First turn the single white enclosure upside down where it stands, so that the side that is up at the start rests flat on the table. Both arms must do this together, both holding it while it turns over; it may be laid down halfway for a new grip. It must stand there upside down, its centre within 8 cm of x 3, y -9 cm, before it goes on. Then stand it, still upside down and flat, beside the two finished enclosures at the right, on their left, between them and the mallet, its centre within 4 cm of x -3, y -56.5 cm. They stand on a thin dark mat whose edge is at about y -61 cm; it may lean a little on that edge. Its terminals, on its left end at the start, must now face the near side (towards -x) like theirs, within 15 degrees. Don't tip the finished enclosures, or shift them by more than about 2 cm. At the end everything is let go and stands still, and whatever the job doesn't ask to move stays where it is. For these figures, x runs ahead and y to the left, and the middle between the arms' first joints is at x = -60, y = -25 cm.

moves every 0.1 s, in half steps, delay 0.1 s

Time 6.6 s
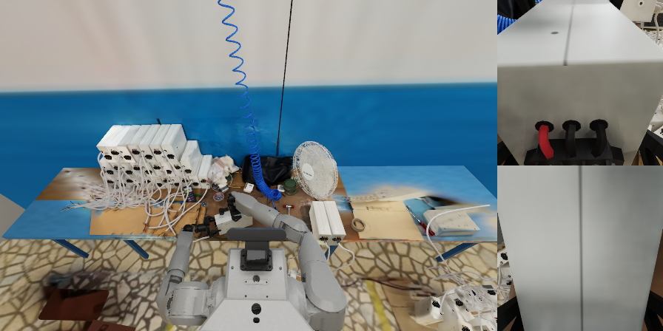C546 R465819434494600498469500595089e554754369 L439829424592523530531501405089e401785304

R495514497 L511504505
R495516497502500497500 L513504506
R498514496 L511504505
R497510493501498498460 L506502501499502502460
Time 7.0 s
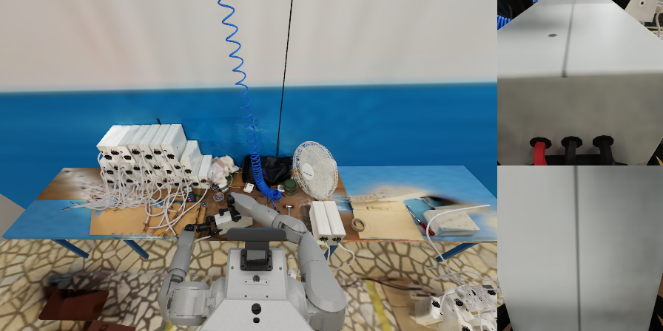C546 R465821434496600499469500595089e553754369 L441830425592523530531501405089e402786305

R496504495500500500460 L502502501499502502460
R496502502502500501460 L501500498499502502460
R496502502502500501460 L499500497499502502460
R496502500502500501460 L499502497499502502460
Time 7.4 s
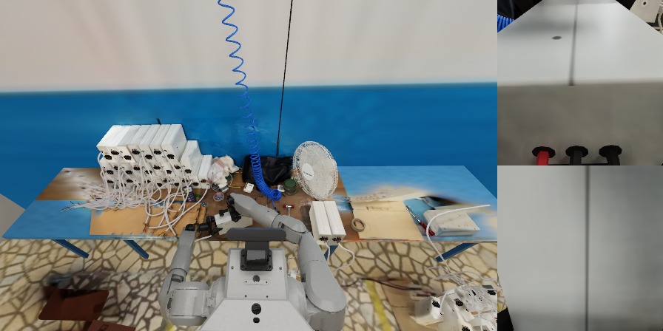C546 R465821433496600498469501595078e553754369 L441830426592523531532501405077e402786305

R496502500
hold
hold
hold
L502502497
L502502497
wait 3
R499482502 L501484498
R497466501 L501464498
R506450506499502506490 L504438505499504506490
R511438509495504516490 L507416511500506512490
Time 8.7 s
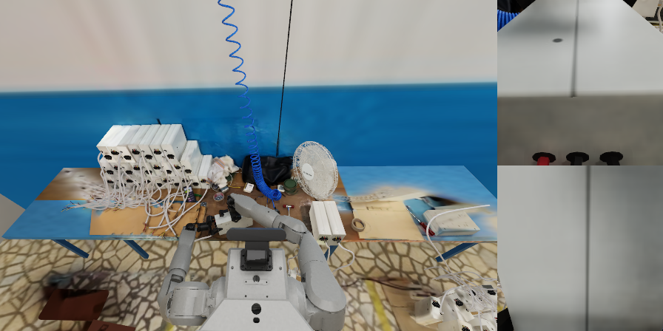C546 R466821431496600497470502595078e555755368 L442829424591529529531498405077e400785305

R517420522496508526490 L510394525502510520490
R522410530497510531490 L513378536502512523490
R523408531498512537490 L517372541503512525490
R526410530499514539490 L520372540504514528490
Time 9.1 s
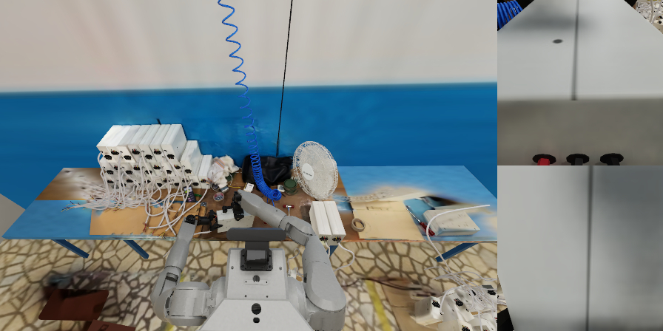C546 R470811433478597492477502597078e564757366 L444815427585548520524498403077e393779309

R525424527501516540490 L523384538505516529490
R527436524498516541490 L526396537504516531490
R527446524500514542490 L531404538504516531490
R527448524503514542490 L534406535507516530490
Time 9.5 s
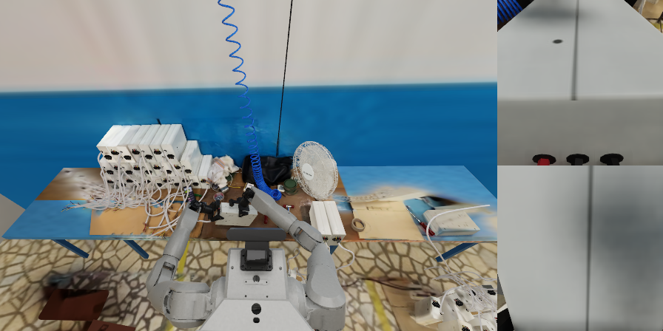C546 R475805435453588493487500599078e574764359 L449801432571569510514500401077e388771321

R526450526505516541490 L534410535507516530490
R524452522504516543490 L537414532507516530490
R522458521504514543490 L540420530507516530490
R524460522504514543490 L543422529509516531490
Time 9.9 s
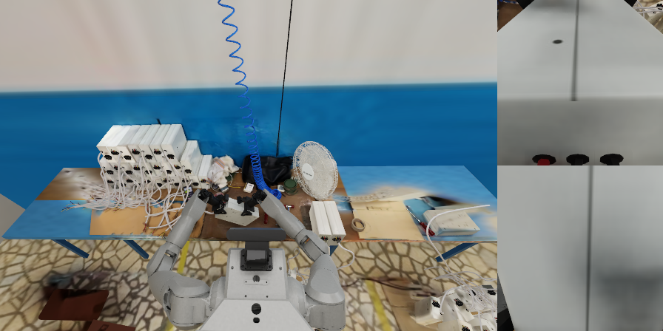C546 R479803436431573500497498600078e579772348 L455793436552585504503503400077e387763334

R523464524506514544490 L547430527509518531490e502434581
R523466524507516542490 L546434528509518531490e503428582
R523470524508516545490 L551440527508518533490e511426585
R520472522507516546490 L552440525507518537490e521424588
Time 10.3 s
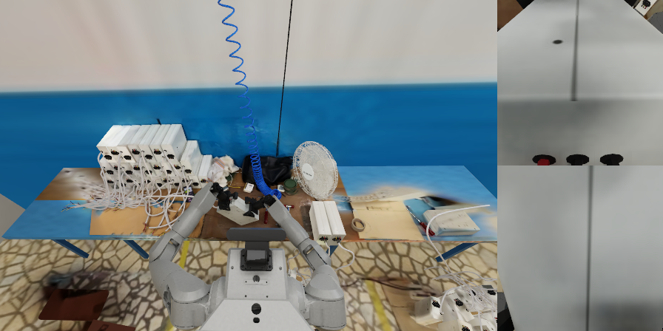C546 R483804437416553508507496600077e579780337 L461789439531595502494504400077e389754347

R519478526508518545490 L556444528508520540490e531424590
R523482528508518545490 L559450530510522541490e540422591
R525488527508518545490 L564460526509522543490e547422591
R524492526508518545490 L565464524509522543490e554420588
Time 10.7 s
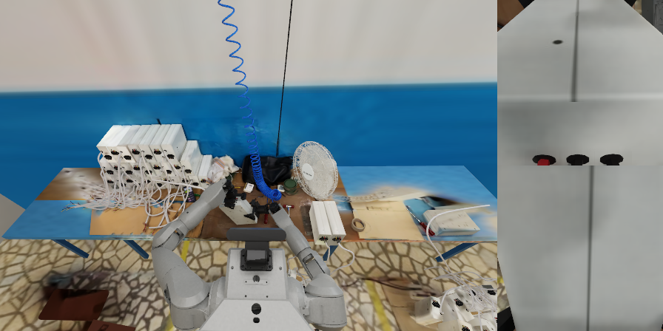C546 R485808438406529517517496598077e576786328 L468788441508600502484503401077e394744358

R522494525507518542490 L563470523510522541490e557422582
R521494527506518539490 L562476522509522539490e561426576
R519494526507518535490 L557478519508520533490e559434567
R517492525506516532490 L553480517505520526490e557442556
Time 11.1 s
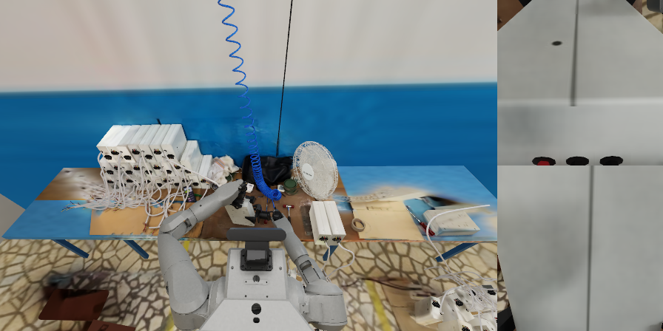C546 R487815438404507528528500596077e570790322 L476791442481598506473500404077e402735369

R511486523505510522490 L539480513503512511490
R507484523504504512490 L524482510500506500490
R506482520503500507490 L519484507501504494490
R506486520504502505490 L515488507501504494490e499468513
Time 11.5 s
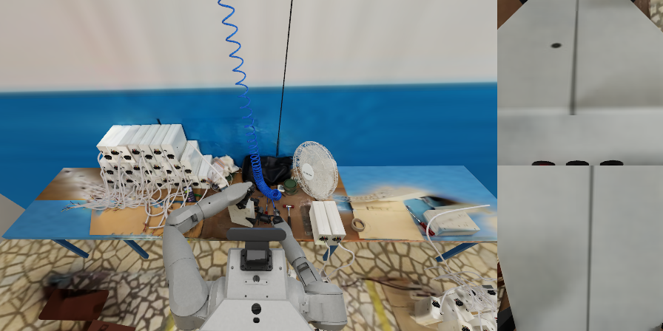C546 R488818439405500531531501595077e567791320 L478793443474596507469499405077e407731374

R509488520504502505490 L517490506501504494490e499462516
R506484520503502507490 L515484509500504496490
R505486522503502507490 L514488508500504496490
R507490519 L516494508499504494490
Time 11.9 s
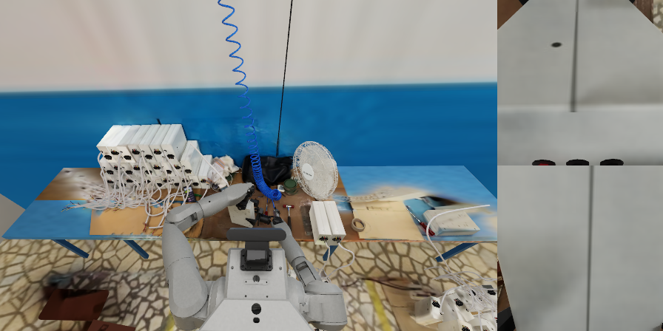C546 R488820440405499531531500595077e565791321 L478796443474596508469499405077e407727375

R507492516 L516498505500504493490e502482508
R508494514 L515502502500504493490e502482508
R506496513 L515498502499502494490
R505496510 L511502505
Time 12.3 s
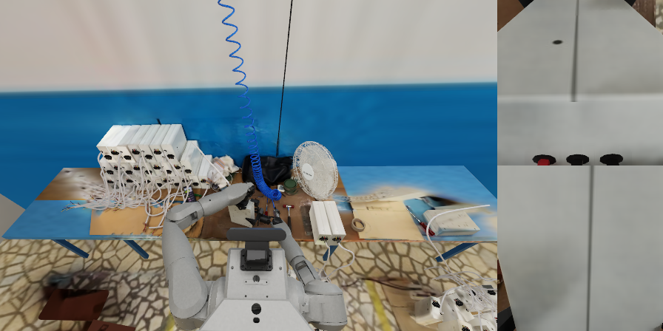C546 R488821440405496532532500595077e564791322 L479796444475596508469500405077e407726376

R507498511 L512504503
R506500509 L513506501500504496490
R506502509 L512508500500504496490
R506504509 L512510500499502494490
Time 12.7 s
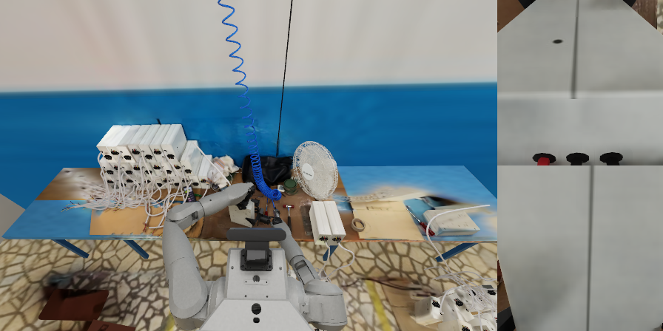C546 R488822441405495532532500595077e564790323 L479796444475596508468500405077e408726376

R506502509 L512506500499502494514
R506502509 L513506498499502494513
R506502506 L513504498499502494513
R506502506 L511502502
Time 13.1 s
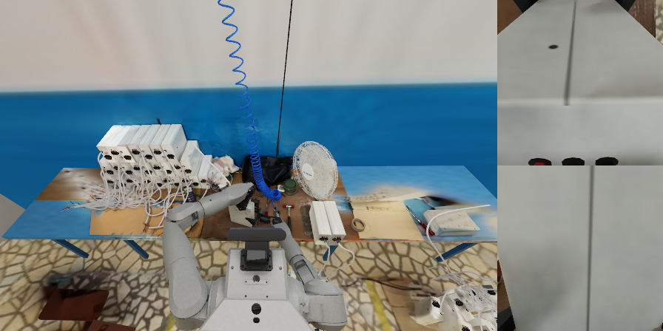C546 R488822441405495532532500595077e564790323 L480797444475597507469499405089e408726376

R507502504 L511498505
R509502505 L510498506
R507502504 L507498504
R505502503 L506500501
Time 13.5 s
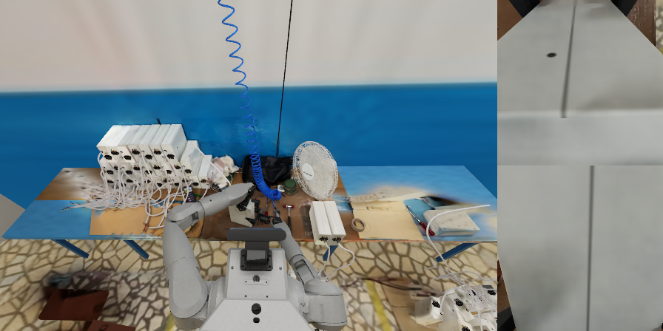C546 R488822441405495532532500595077e563790324 L480798444476597507468499405089e408727376

R505500503
R505500503
R503500502
R502500504
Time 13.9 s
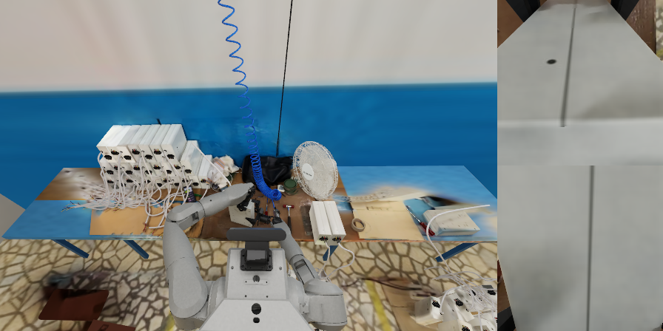C546 R488822441405495532532500595077e563790324 L481798444477597507468499405089e408727376

R502500504
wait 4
L504476498
L510450495
L515430488502500497500
L516416486506500494500
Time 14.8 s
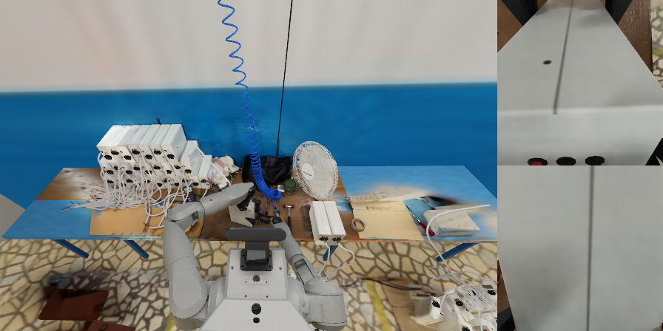C546 R488822441405495532532500595077e563790324 L483792442477597507466499406089e407725376

L507438488504500493500
L495460466506498487500
L494470445510498480500e430488469
L488480436507500481500e426490464
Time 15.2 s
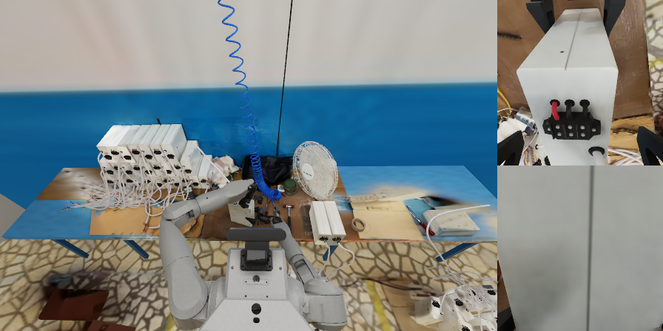C546 R488822442405495532532500595077e563790325 L487780436488598513466509406090e401721374

R505498503500492500490 L481490436508498479500
R507496507500482500490 L482494437514496473500
R506496506500484500490 L479504442506496478500
R506496506500478500490 L473520441502494478500
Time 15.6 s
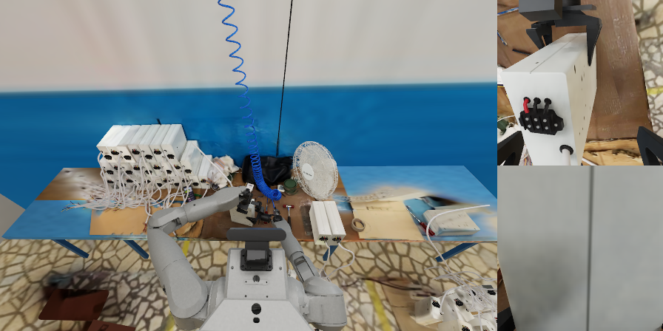C546 R489822443403496525525500597077e563787330 L486778424504598520469520407090e388724365

R504494505502472501490 L475524442507492469500
R503496507500466500490 L475530430506494464500e425572390
R502496508500466500490 L459546433504492463500e422572374
R499494506502470501490 L456558442501490456500e424570364
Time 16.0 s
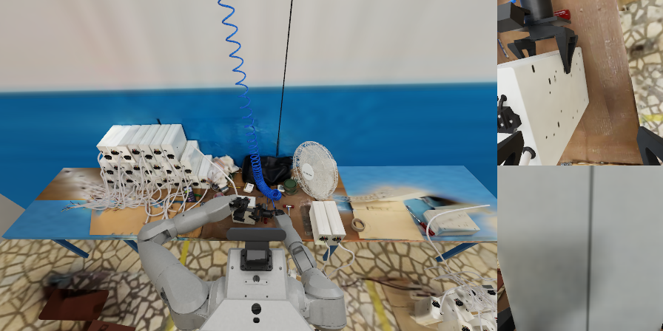C546 R492822446400496509509500600077e560779343 L484781417521595525476530407090e377733352

R493494503502470501490 L452566440500488451500e422562353
R491492499502480501490 L445576445496486446500e422552346
R490494494500488500490 L437584454494484442500e426542346
R487496487501494503514 L428594465491482438500e429532348
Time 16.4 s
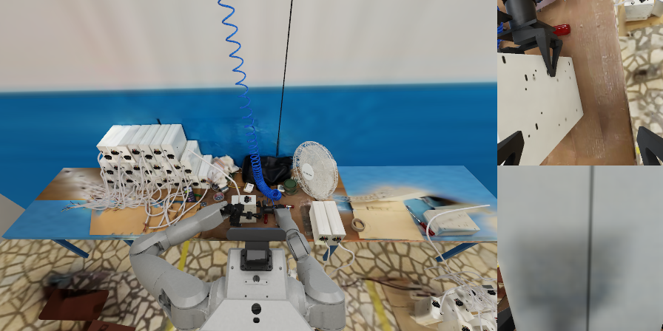C546 R493822448400497498498500600077e555770355 L480788412538589525485533407090e370740338

R488496485501494503513 L421600472488482436500e436526352
R513488487501494494512 L413604484486482432500e447522366
R537482485502492485500 L405608498483480433500e456520381
R569484487504496479500 L404606507480480434500e469520401
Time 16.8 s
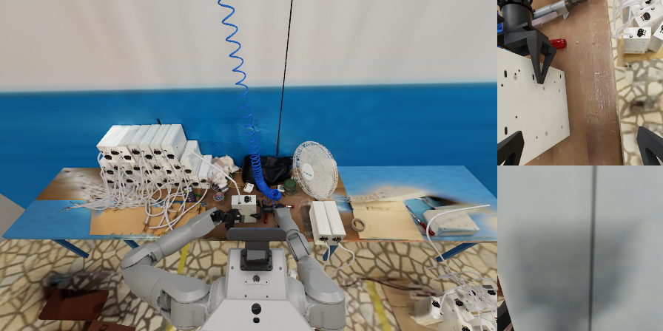C546 R493819447400501496496500600088e560772352 L475797410558578523496531405090e365744324

R588490486503496476500 L403602515480482438500e483522421
R570498482502496482500e581508475 L415584516485484453500e491520445
R557494469504492479500e584506470 L423576523485488463500e504526467
R552488457505488473500 L441564523487494468500
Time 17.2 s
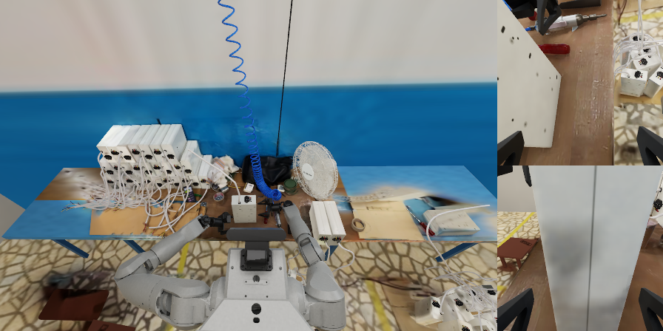C546 R509819446401517497496500600088e576775346 L461811413578558522513519403090e363748315

R542486463506490478500 L469538520492498479500
R534494448505490477500 L480530532493500477500
R517500426503488472500 L477532537492504471500
R500498427504486479500 L475532541495498478500
